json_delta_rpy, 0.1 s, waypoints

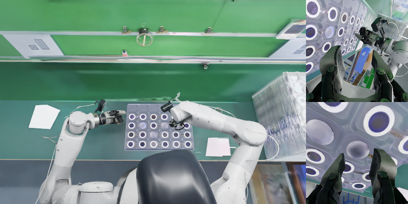R 387 -108 40, 3 2 -100, 51 -86 0, 42. L 400 200 166, 34 -81 -48, 34 -37 87, 48. Camera 70 37 1108, 40 0 -92, 0 -100 0

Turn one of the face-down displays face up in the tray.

{"right": {"position": {"x": -1.1, "y": 0.1, "z": -12.3}, "rotation": {"roll": -0.3, "pitch": -0.1, "yaw": 0.1}}, "left": {"position": {"x": 0.2, "y": -0.1, "z": 0.3}, "rotation": {"roll": 0.2, "pitch": 0.0, "yaw": -0.1}, "grip": 0.37}}
